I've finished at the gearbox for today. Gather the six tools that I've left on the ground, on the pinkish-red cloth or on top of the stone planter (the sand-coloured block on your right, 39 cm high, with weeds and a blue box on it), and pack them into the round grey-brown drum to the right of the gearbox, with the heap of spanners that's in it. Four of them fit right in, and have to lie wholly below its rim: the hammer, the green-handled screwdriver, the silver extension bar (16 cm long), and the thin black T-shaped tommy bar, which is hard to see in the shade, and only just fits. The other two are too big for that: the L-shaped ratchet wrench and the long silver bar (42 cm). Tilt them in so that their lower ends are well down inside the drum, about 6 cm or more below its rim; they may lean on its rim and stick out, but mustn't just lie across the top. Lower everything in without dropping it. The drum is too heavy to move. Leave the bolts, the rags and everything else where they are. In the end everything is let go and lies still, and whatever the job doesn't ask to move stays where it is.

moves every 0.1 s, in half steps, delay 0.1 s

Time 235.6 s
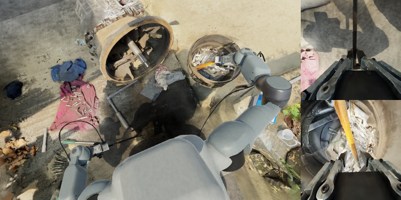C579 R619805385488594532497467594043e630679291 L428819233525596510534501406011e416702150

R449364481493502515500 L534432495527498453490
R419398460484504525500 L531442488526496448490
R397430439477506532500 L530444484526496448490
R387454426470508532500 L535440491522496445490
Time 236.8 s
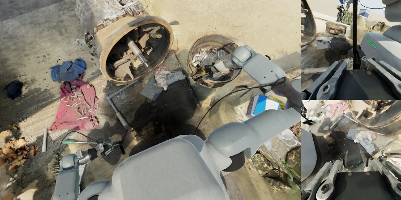C579 R561772338434572481515538591043e639665284 L469775249592512538539461417011e415707156

R397458418464508525500 L590436585463482461490
R397456420465508527500 L591436591458478466490
R397454418465510527500 L588438593455476470490
R401454417464512523500 L584438586459478473490
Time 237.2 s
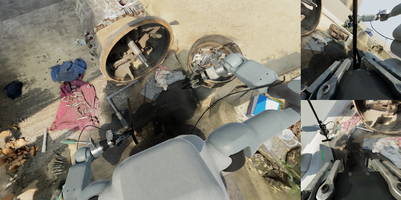C579 R543764323422555471512560579043e638667284 L483766266587506550540432439011e418710156

R399452417462512523500 L583440579461480473490
R397450416462510523500 L568446566470484479490
R400450415462510523500 L556450553477488483490
R412454426469510522500 L537464539484490488490
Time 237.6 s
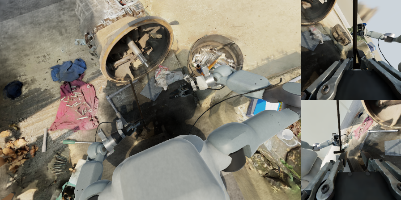C579 R523755306412532466507581558043e638670283 L497759279580509559535413464011e425714155

R424460434471508518500 L525470528492494492490
R446470458481506512500 L511480515497496495490
R461478473488504508500 L505484507
R481488492495504503500 L501488504e482494506
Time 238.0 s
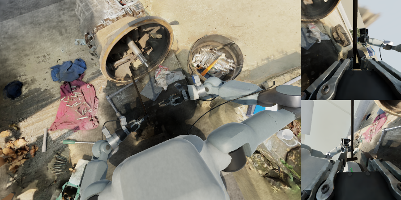C579 R512750295408518466501590544043e637674283 L500756282579509561534411470011e428716155

R491494502 L499490504e482494508
R498496508 L502492502
R500496510 L502492502
R498496510 L500494502
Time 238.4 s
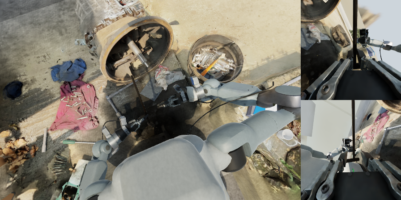C579 R511749294408517466501590543043e637675283 L500755283579508561533411469011e427715155

R498496510 L500496502
R498496508
R500498508
R499498506
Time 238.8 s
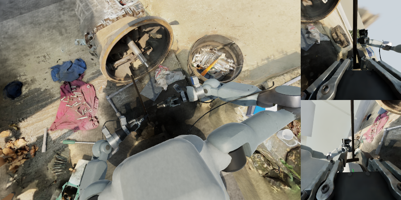C579 R510749295408517466501590544043e637675283 L500755283579508561533411469011e427715155

hold
hold
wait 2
R481504494
R462506488
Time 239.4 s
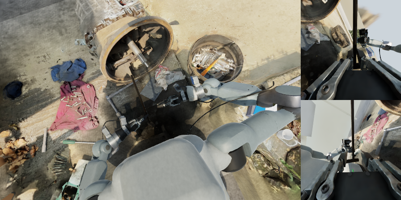C579 R510750296407518467502590544043e636676284 L500755283579508561533411469011e427715155

R440504475
R431506471
R438504474
R451502479
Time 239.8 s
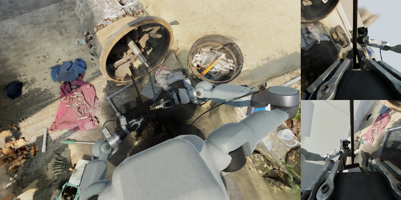C579 R497751291407518467501590544043e633682285 L500755283579508561533411469011e427715155

R463504484
R467504483
R480502488496498501460
R493500492496498499460
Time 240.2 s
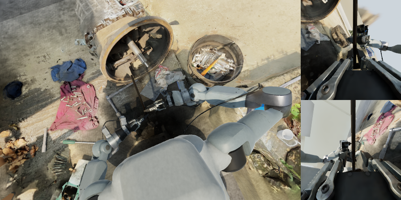C579 R491752289407517466501590544032e631686286 L500755283579508561533411469011e427715155

R498502498498500500468
R501500496500500500487
R501500496500500500489
R499500496500500500489
